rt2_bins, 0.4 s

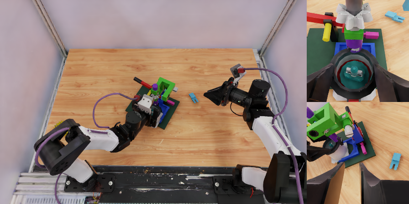R 321 -184 214, 60 78 -18, 68 -62 -40, 26. L 303 55 105, 86 -44 -26, -46 -89 0, 65. Camera -172 22 954, 52 2 -86, 1 -100 -2

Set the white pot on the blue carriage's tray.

0 128 128 128 128 128 128 176 146 118 128 128 126 128 104
